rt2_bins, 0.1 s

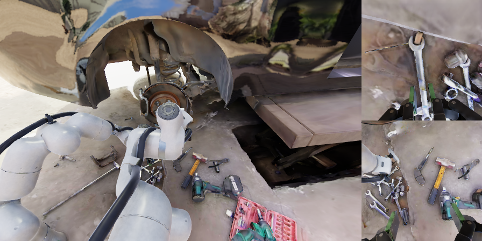R 347 -328 392, 49 -2 -87, 2 -100 4, 88. L 524 -122 -7, -1 2 -100, -79 -61 -1, 25. Camera -244 -368 980, 79 2 -61, 2 -100 0

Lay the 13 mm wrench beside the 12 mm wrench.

0 128 128 128 128 128 128 0 128 128 126 128 128 128 184
